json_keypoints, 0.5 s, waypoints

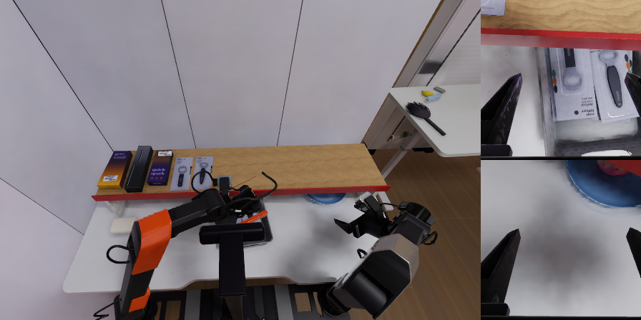R 215 -381 149, 70 33 -64, 45 -89 3, 92. L 274 20 162, 66 1 -75, 3 -100 2, 92. Camera -106 -14 840, 64 -2 -77, -5 -100 -1
{"right": {"points": [131.2, -420.1, 225.5, 189.6, -330.7, 147.1, 240.0, -430.8, 150.7]}, "left": {"points": [194.6, 18.8, 252.5, 275.8, -36.0, 163.4, 272.2, 75.6, 161.5]}}

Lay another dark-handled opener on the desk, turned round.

{"right": {"points": [128.6, -466.1, 199.5, 171.3, -370.1, 118.6, 234.4, -463.8, 119.6]}, "left": {"points": [155.7, -47.3, 174.8, 259.1, -90.3, 103.8, 244.1, 21.3, 103.8]}}
